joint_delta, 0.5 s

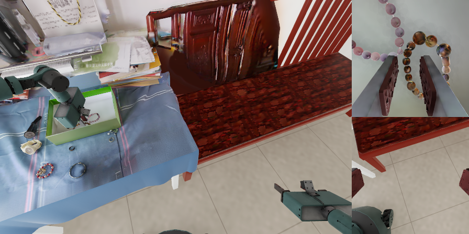R joints 68 -84 70 131 -19 -60 -158, 352 -408 30, 63 3 -77, 2 -100 -2, 86. L joints -6 58 18 -67 -94 69 53, 637 416 23, 1 0 -100, -100 -3 -1, 18. Base. Camera 210 1 653, 58 0 -81, 0 -100 0

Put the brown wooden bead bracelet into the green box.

L458487489466493547487501 B500500500
